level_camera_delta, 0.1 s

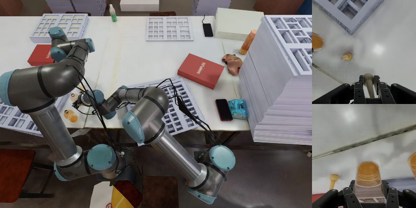R -536 929 576, -69 64 32, -42 0 -91, 59. L -548 871 782, 0 100 -1, -49 1 87, 26. Camera 984, -1 86 51, 100 1 0

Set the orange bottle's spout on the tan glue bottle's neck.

R500500500500500500461 L499496501500500500474
